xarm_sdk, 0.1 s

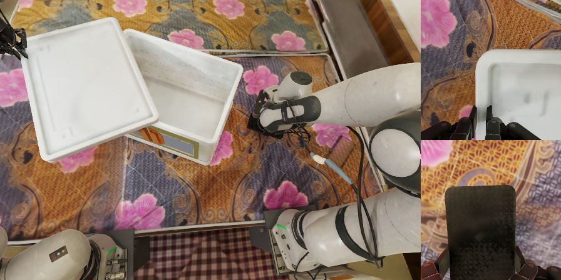R 444 -354 74, 0 0 -100, 89 -45 0, 83. L 689 570 319, 0 0 -100, 32 -95 0, 16. Camera 67 12 925, 36 -11 -93, -12 -99 7
right.set_servo_cartesian([444.2, -354.1, 74.0, -179.9, -0.1, 63.5])
right.set_gripper_position(788)
left.set_servo_cartesian([688.7, 570.2, 319.1, -179.9, -0.1, 18.8])
left.set_gripper_position(151)

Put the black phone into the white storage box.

right.set_servo_cartesian([443.9, -353.9, 77.2, -179.9, -0.1, 63.5])
right.set_gripper_position(405)
left.set_servo_cartesian([688.8, 570.2, 319.2, -179.9, -0.1, 18.8])
left.set_gripper_position(1)
